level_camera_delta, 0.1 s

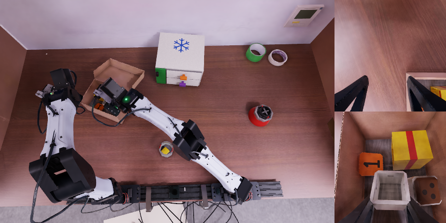R -257 807 350, -55 79 27, 45 1 89, 40. L -415 731 304, -52 83 20, 38 1 93, 50. Camera 894, 0 93 36, 100 0 0

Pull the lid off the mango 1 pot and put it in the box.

R498506495500499498481 L500500500500500500499
